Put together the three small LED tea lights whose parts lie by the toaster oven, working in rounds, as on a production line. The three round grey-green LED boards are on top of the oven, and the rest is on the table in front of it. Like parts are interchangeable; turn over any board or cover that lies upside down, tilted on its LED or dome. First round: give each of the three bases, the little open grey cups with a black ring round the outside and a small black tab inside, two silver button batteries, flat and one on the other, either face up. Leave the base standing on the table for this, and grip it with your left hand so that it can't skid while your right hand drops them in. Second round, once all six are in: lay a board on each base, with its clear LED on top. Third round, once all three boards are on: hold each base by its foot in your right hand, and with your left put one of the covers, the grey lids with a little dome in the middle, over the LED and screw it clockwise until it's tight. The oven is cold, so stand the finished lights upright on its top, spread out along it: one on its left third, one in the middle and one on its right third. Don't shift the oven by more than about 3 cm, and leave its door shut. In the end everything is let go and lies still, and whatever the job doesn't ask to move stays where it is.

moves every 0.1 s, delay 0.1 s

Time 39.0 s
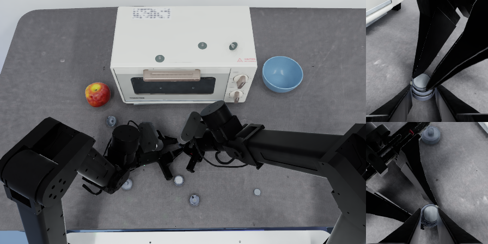C564 R500687330440575528542500591023 L501692331581542541546500411026

hold
R500501498
hold
hold
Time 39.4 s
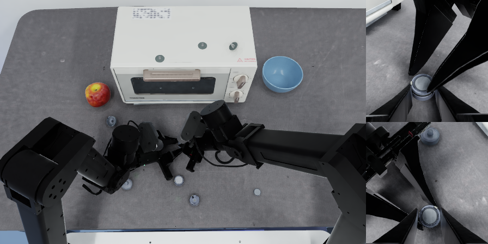C564 R500687330440575528542500591025 L501692331581542541546500411026

hold
R508494495
R515488490
R524491484499498499500
R529496481500497499500
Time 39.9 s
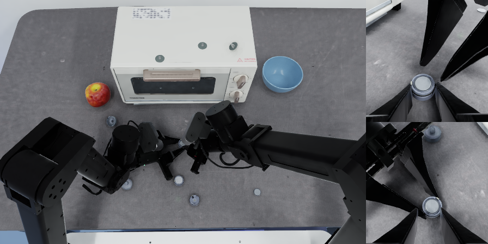C564 R504684327439575527541500591025 L501692331581542541546500411026

R540502473500496499500
R545503468500495500500
R550503465501495501500
R552503463501495501500
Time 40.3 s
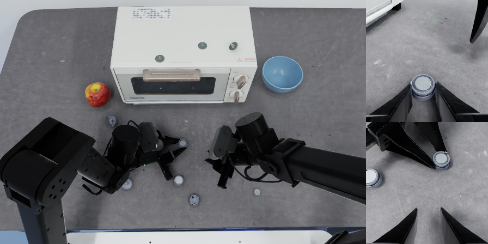C564 R523685315439575524537501593025 L501692331581542541546500411026

R552503462501493500500
R551504461500492500500
R547504462500492500505
R543504464500492500505
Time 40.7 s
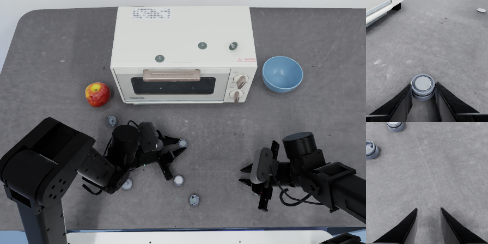C564 R544686302437575521531500595027 L501692331581542541546500411026

R529502473500493501500
R518502479500494501500
R507500489500496501500
R501500494
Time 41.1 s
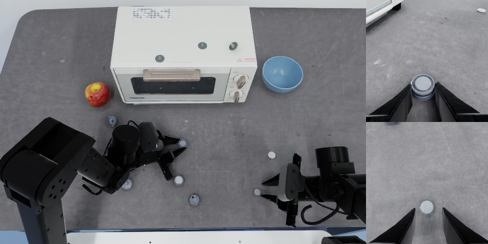C564 R553687295436575517526500597029 L501692331581542541546500411026

R499499498
R499499499
R499499499
R499498499
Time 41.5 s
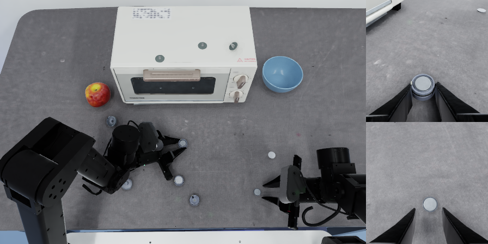C564 R553687295436575516525500597029 L501692331581542541546500411026

hold
hold
hold
hold
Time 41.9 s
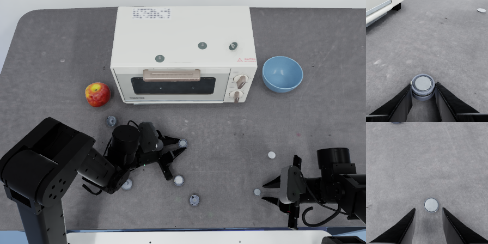C564 R553687295435575516525501597029 L501692331581542541546500411026

R496506501 L501500500500500500515
R493512503 L501500500500500500515
R492514504 L494488497500501500510
R494512505 L489477492
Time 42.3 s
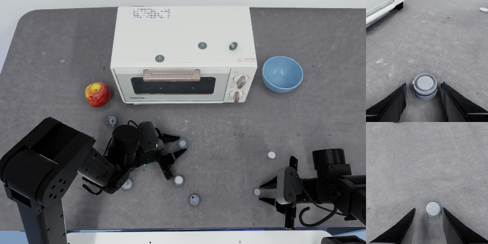C564 R551689295434574515524501597029 L500692331579544542547500412039

R497507504 L487469480501506499500
R500503503 L490462472503510498500
R501502501501501498484 L502474451503516500500
R502503500500501498484 L513488436502521501500
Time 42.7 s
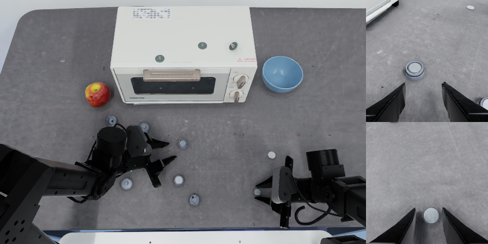C564 R549691296434574516524501597026 L493685322579549538544499410041

R502503500500501498491 L520498432501523502500
R502503500 L522498438502523501500
R502495500 L519495456503517499500
R502488500 L515493472503511497500
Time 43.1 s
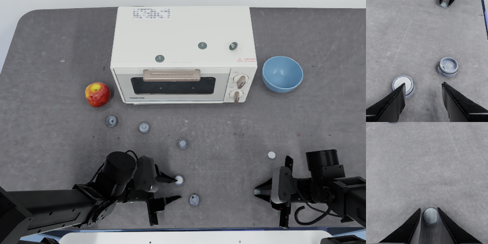C564 R550691296435574517525500597018 L499688294581557513518498402041

R500489499499500500506 L512489489503506495500
R499496498 L510486499503504494500
R499499498 L509485503504502494500
L509485503504502494500
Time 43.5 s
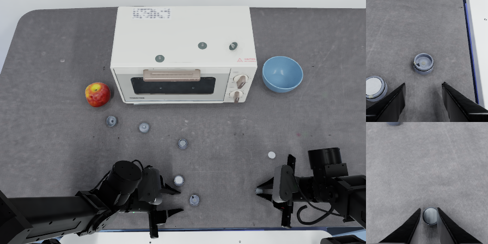C564 R550688296436575517525500597018 L499689291581558511514498401041

L509486502503502494500
L509486502503503494500
L508488501502503494500
L505493500501502496500
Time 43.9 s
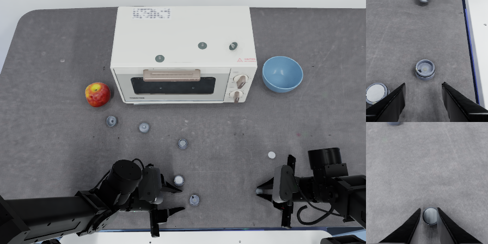C564 R550688296436575517525500597018 L501687291583555511513500401041

L502496500
L501498501
hold
hold
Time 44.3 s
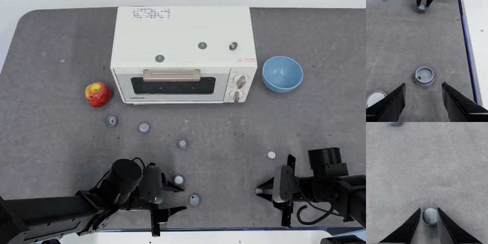C564 R550688296436575517525500597018 L502685291584553510512500401041

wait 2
R493496499500499500500 L505506499
R487491499500498500500 L511511499
R480492499500497499500 L513511501
R475495498500496498500 L513508504
